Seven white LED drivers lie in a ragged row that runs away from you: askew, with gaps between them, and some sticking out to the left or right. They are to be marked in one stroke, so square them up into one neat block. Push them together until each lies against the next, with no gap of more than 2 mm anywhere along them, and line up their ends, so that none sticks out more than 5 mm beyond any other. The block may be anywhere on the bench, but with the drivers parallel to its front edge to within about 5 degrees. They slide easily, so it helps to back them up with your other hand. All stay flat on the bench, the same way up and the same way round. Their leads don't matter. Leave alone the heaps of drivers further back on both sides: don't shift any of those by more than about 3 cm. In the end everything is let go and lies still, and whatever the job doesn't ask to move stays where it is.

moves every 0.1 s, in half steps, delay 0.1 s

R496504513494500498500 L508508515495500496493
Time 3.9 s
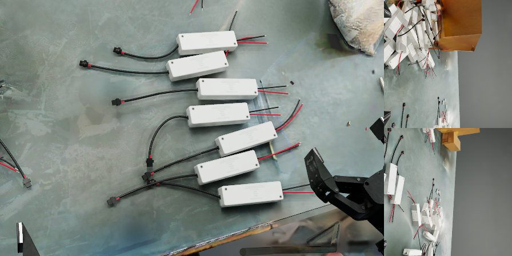C565 R590627300458526587590499544108e642585176 L484628267487527595599499514107e508586135

R490510526490502497500 L516516530488502492493
R482506547487502494490e539550559 L542518549483504487480e442554529
R475510557481502493490e547572584 L560522561480504484484e430576547
R466504569482500491485 L589522561478510483473
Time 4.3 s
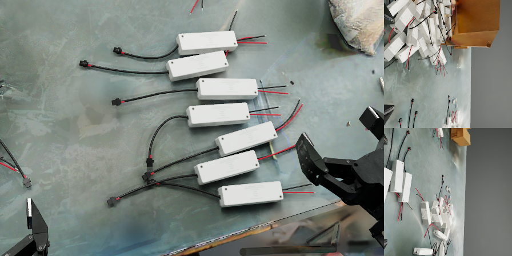C565 R588632306461537584591501542104e645592183 L489635273489540591599494514093e504594139

R467506578481502493490 L603522554476508481481
R466502584481504493487e468616641 L614520545475506478471
R466502588481504493491e450606658 L618518538477506479480e527578593
R466504590482502491487 L623518529477506479471e537562590
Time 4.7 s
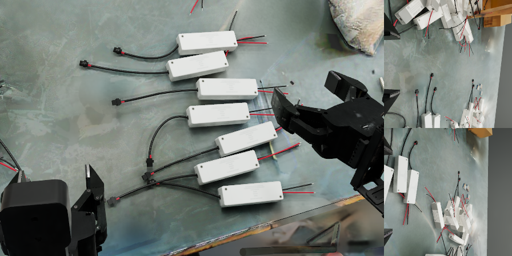C565 R582637319466555576592502539087e641613207 L510642281500559581598483513061e506611154

R468508589481506493491 L619526520474508480480
R464510588479506492487 L623524514473508478471
R461518585477504493491e431516653 L621526508471506477480
R457520583479504494487e477490652 L613532503472506482475
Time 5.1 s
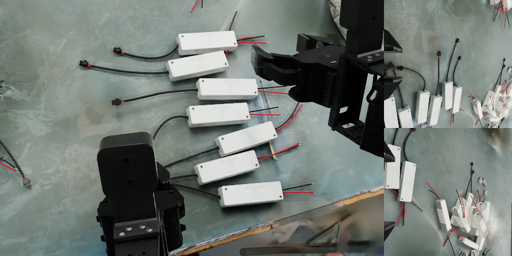C565 R576642335473570566593501536073e624625237 L535648283514573566594469513028e514620171

R472532583476504491491 L615536500472506482484
R469540580474504490493 L621538493470506481485e484522564
R466544576476504491500 L620540489470508481493e484518564
R461554564476502491500 L618542480472510482500
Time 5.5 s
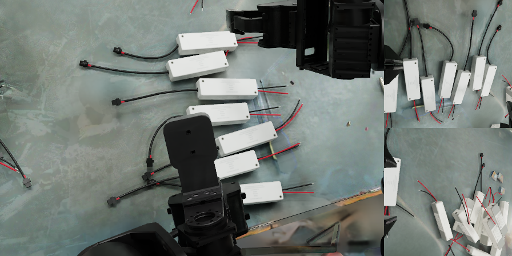C565 R570650350481583553595501532062e618621263 L559655282528583548589459519000e512625185

R463560556474502490500 L615542475471508483500
R468560539477504491500e485456575 L601538473473506484500e490508551
R474554526481504493500e497458562 L584536474479506486500e487506546
R492546512486500492500 L554530478486504492500
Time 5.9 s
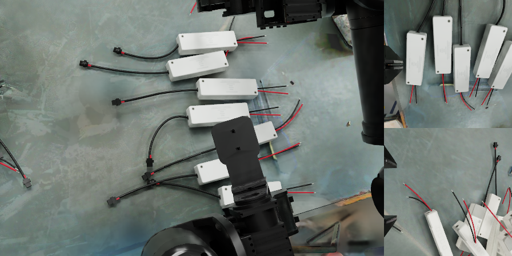C565 R563663360487592538596501529061e611614278 L582663277542586530584451524000e511627195

R492530506491500495500 L538522482489504495500
R499514504 L521508492495502496500e491502518
R498504499e507494506 L506502500e488502513
Re509496505
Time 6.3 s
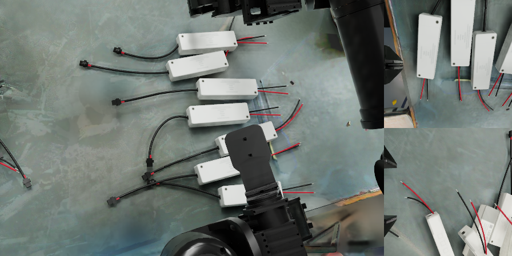C565 R561668361490594533596500529061e610610283 L589667274545586524582450526000e510628198

R504502501
hold
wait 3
R497514495 L496514501
R495530490 L491530502
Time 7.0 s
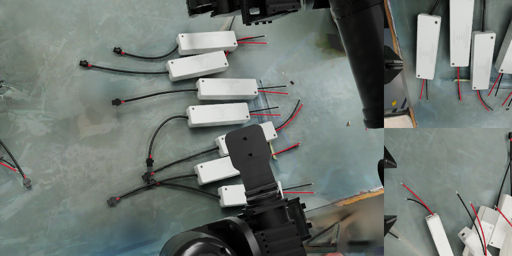C565 R561668361490594533596500529061e611610283 L588667275545586524582449525000e508628199

R495540482 L484538504e462502518
R495540480e524502496 L484538506e455502525
R504524472e534504491 L488522513
R517512461 L493506519
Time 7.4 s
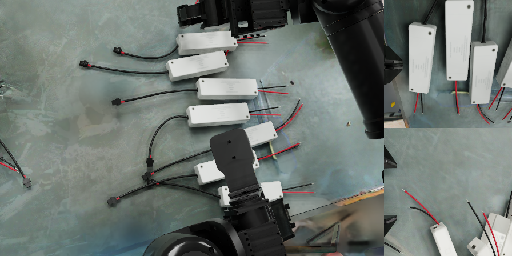C565 R560675358489594533596501529061e614611281 L586674275545586524582450526000e502628202

R514504458 L493500525e479498538
R513506456 L494498527e473498542
R513506460e536510477 L490502526
R512504466e536504483 L494500521
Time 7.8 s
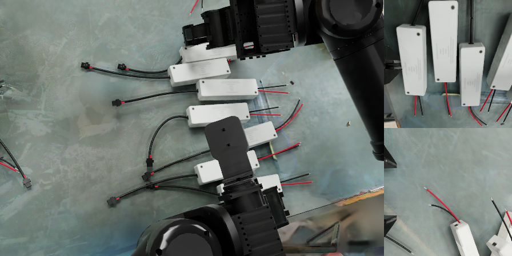C565 R562675350490594533596500529061e619615276 L585674280545586523583450526000e499628208

R512504474 L496500515
R503504482 L499498510e480496527
R504504485 L499498510e475494530
R506502485 L495500509
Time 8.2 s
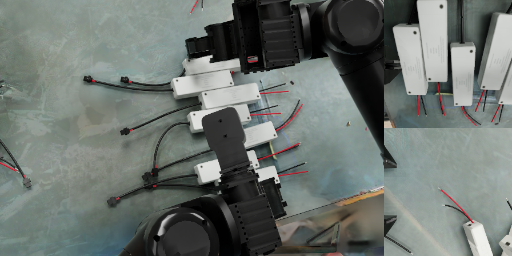C565 R564676346490594533596500529061e623615274 L584674282545586523582449526000e497627212

R506502485 L497500510
R504500485e518500495 L497500510
R506500485e518498495 L497500510e483494524
R506502485 L499498510e480494526
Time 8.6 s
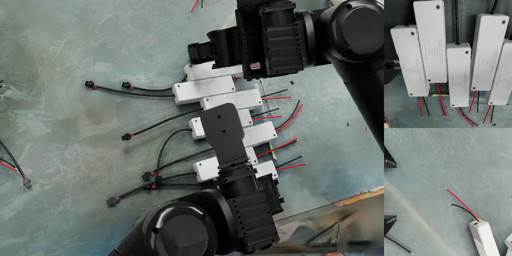C565 R565676344490594533596500529061e625616272 L583675284545586523582450526000e495627215

R503504488 L496500507
R500506492 L496498505
R500506494 L496498507
R500506494 L496498507
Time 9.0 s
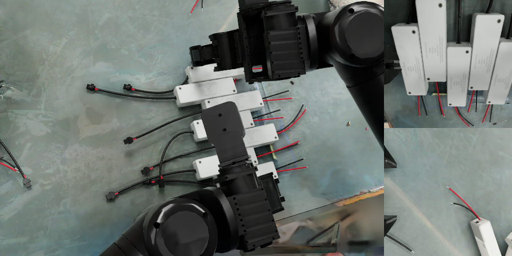C565 R565675343490594534596500529061e626616272 L584675284545586523583450525000e493626217

R500506494 L496498505
R500506494 L496498505
R500504494 L496500505
R500504494 L498500506
R497504503 L501498496
R494502513 L504496487
R493482517 L506478481
R493458519 L509462477
R528444496495500505480 L485456481496502507500e480494513
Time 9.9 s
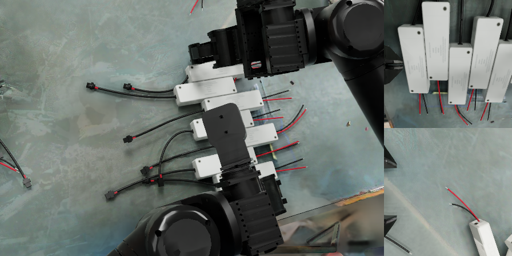C565 R565674344491594532596500529061e627615273 L583672283544586524583450526000e492626216

R567440471490498507480 L458456488496502515500e466490524
R597462453488498505465e604474480 L434470504500504521500
R601482437486496504475e623460471 L427484508498504522500
R603502423484494504465 L420500517497504524500
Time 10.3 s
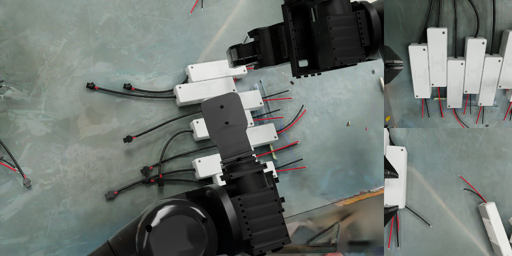C565 R577665336485596523595507531030e638612271 L573665282533592522588462526000e486624220

R598510420484496506476 L423506522498504522500e454476537
R587516423486496504489 L432516526496502520500e457474542
R573520427487496502500e578454454 L439522530498502520500
R548520443491498502500e561458470 L466522526498502516500
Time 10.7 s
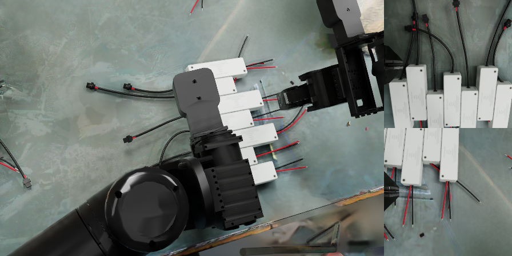C565 R595667320479597511593516534000e656605261 L557667287519596520594476526000e479620226

R530518461494498498500 L486520519497502510500
R509510477 L502510507e494486527
R503500497 L505504497e491488518
R501496504 L501502496
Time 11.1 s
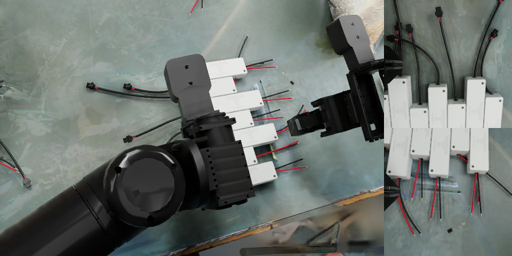C565 R600671312479598506593517534000e663601257 L554670291513597519595482526000e478618231

R501496504 L504502493
R501496504 L504502493
R499496504 L504502493
R499496504 L504502495
L503500497
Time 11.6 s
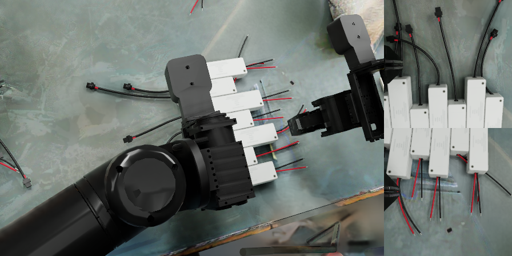C565 R600670313479598507592517534000e663601257 L554670291513597519595482526000e477618232

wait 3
R490514499 L509516498500502500500
R480530496500502500500 L517532499500504500500
R466524486 L528524504
R463510485 L535508510e522492533
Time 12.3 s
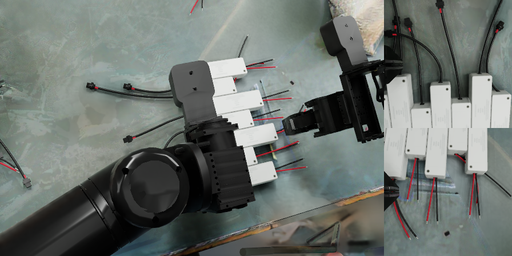C565 R598673313480598508593517533000e661603257 L557673291514597518595482524000e479618233

R465502490e494504507 L534500514e516486538
R467500491e496502507 L525500515
R479500492 L518498511
R485502494 L512498510
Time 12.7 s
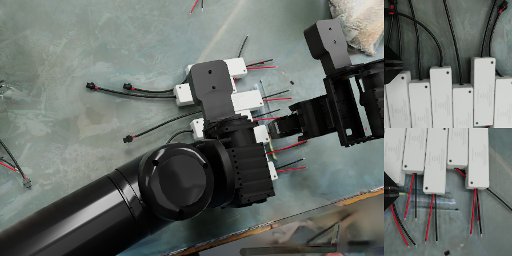C565 R592674311480598507593517533000e659604258 L563674292514597518596482524000e482616238

R496488505 L495484511e486480527
R506472516 L482470513502502501500e470472531
R512480545 L466478540
R512494568 L463492556
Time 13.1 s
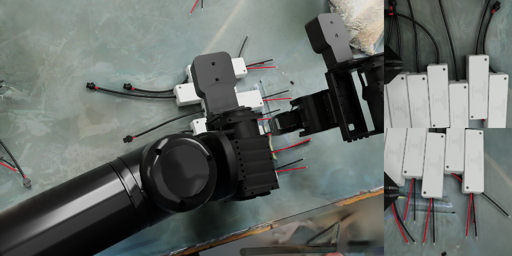C565 R592670313479598507593518533000e659603260 L562671294514597518596482523000e480613242

R508500575 L458498567
R501500548 L470498548e487470532
R490514528e491492524 L484512533e496474530
R482532520e485498523 L494528529
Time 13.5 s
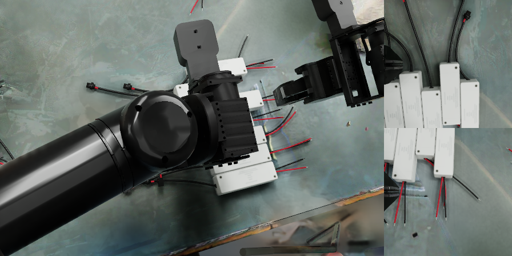C565 R593670325479597508593517533000e655602268 L556671304515597518596482523000e478609247

R483524510 L507520525
R474508497 L520506516
R474502490 L520498510
R474502488 L512498508
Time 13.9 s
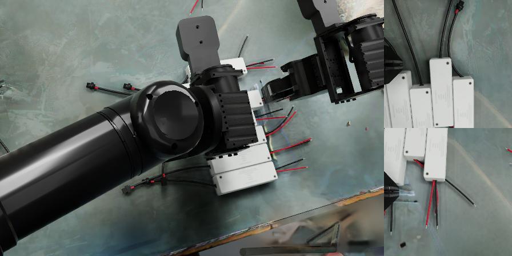C565 R590674327480598508593517533000e653603271 L558674307514597518596482522000e480607250

R480502490 L494484513e493478519
R484502491 L479470515e477470523
R496486505e507486512 L462476533
R505472518499496502500e510476522 L456492544
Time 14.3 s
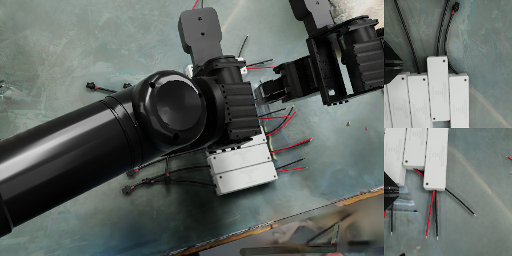C565 R587673325479598507593517533000e651603271 L557671309514597518596482522000e479604253

R507480550 L458498544
R496496565 L464496540
R486500569 L469496535
R481512551 L477512535
